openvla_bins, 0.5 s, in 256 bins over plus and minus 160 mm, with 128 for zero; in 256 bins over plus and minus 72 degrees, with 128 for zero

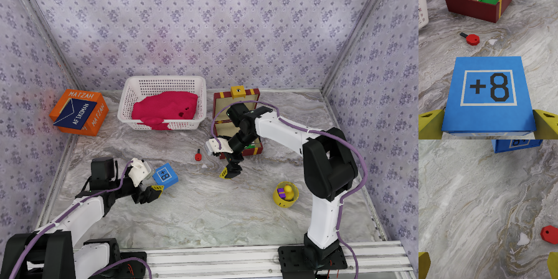R 26 81 847, -62 62 48, -38 -77 51, 92. L -180 135 824, 71 -10 70, 56 68 -47, 67. Camera 848, 2 -57 -82

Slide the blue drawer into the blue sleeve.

245 131 129 131 162 137 254 147 71 84 108 106 114 153
